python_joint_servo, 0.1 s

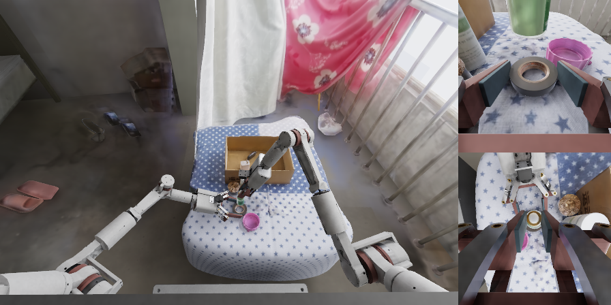R joints 131 -96 -106 -74 25 104 -55, 541 -46 140, 6 34 -94, 99 -16 0, 19. L joints -105 -94 119 -60 -74 59 92, 538 -40 16, 0 -91 -42, -100 0 0, 60. Torso joints 353. Base. Camera 115 0 848, 66 0 -75, -1 -100 0
right.servo_j([2.288, -1.670, -1.858, -1.293, 0.444, 1.819, -0.963])
right.gripper.move(0.019)
left.servo_j([-1.839, -1.639, 2.079, -1.052, -1.284, 1.026, 1.604])
left.gripper.move(0.060)
torso.move(0.353)
base.move(0.000, 0.000, 0.000)

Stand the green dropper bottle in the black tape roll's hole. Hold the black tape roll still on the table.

right.servo_j([2.274, -1.667, -1.863, -1.287, 0.444, 1.798, -0.962])
right.gripper.move(0.014)
left.gripper.move(0.054)
